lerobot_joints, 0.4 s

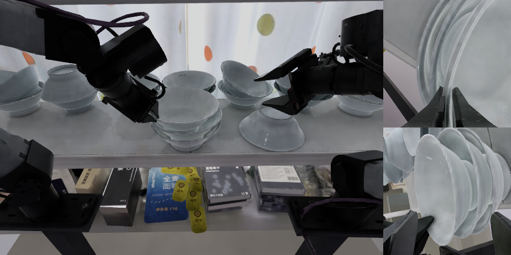R joints 12 29 24 -20 -22 68, 210 -172 193, 76 53 -38, -18 -39 -90, 59. L joints -64 65 46 -46 -35 -109, 182 100 134, 67 -5 -74, 58 -59 56, 5. Camera -241 -10 408, 81 3 -59, 3 -100 -1
{"right_j1.pos": 11.6, "right_j2.pos": 29.0, "right_j3.pos": 24.5, "right_j4.pos": -19.9, "right_j5.pos": -21.6, "right_j6.pos": 67.9, "right_grip.pos": 68, "left_j1.pos": -63.8, "left_j2.pos": 65.3, "left_j3.pos": 45.8, "left_j4.pos": -45.7, "left_j5.pos": -35.0, "left_j6.pos": -108.8, "left_grip.pos": 6}

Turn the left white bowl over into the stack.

{"right_j1.pos": 11.6, "right_j2.pos": 29.0, "right_j3.pos": 24.5, "right_j4.pos": -19.9, "right_j5.pos": -21.6, "right_j6.pos": 67.9, "right_grip.pos": 69, "left_j1.pos": -63.2, "left_j2.pos": 65.9, "left_j3.pos": 42.7, "left_j4.pos": -39.9, "left_j5.pos": -34.2, "left_j6.pos": -108.5, "left_grip.pos": 0}
